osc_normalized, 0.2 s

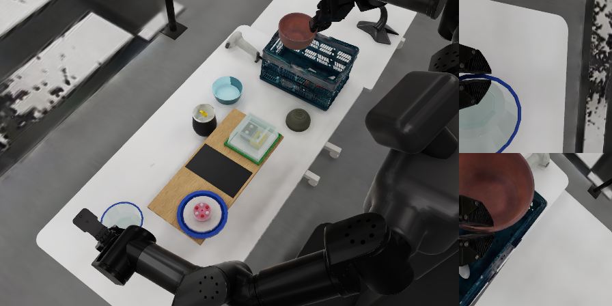R 483 -595 228, 35 -21 -91, -75 -64 -14, 8. L 643 391 91, 56 -14 -82, -7 -99 11, 8. Camera 91 552 1332, 28 -42 -86, -83 -55 0

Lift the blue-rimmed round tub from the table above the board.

[0.001, -0.004, 0.000, 0.000, 0.000, 0.000, 1.00, -0.006, -0.006, 0.155, 0.000, 0.000, 0.000, 1.00]
